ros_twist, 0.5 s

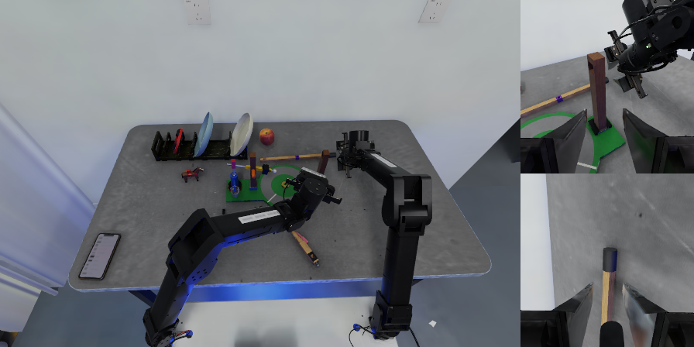R 595 -303 78, 71 3 -70, -70 -7 -71, 30. L 395 -165 181, 83 -46 -32, -49 -87 -1, 37. Camera -106 49 832, 63 -3 -78, -4 -100 1

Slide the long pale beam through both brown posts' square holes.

right_twist: {linear: {x: 0.020, y: -0.003, z: -0.025}, angular: {x: 0.02, y: -0.01, z: -0.02}}
right_gripper: {position: 0.029}
left_twist: {linear: {x: 0.000, y: 0.000, z: 0.000}, angular: {x: 0.00, y: 0.00, z: 0.00}}
left_gripper: {position: 0.038}
